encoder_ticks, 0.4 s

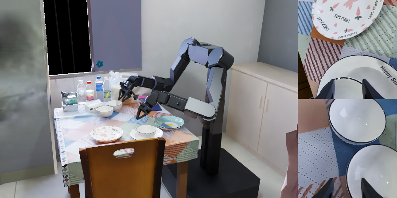R joints -23 21 9 -90 -21 23 64, 530 -221 100, 65 23 -73, 50 -85 17, 33. L joints 35 -29 -41 97 21 5 -72, 526 184 126, 65 -1 -76, -44 -82 -36, 32. Camera 974 1634 796, -31 -89 -34, -94 33 0
1792,2288,2149,1024,1805,2309,2778,33,2441,1716,1581,3147,2282,2107,1224,32

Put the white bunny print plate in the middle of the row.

1792,2288,2149,1024,1805,2309,2778,33,2551,1883,1386,2944,2054,2074,1189,33
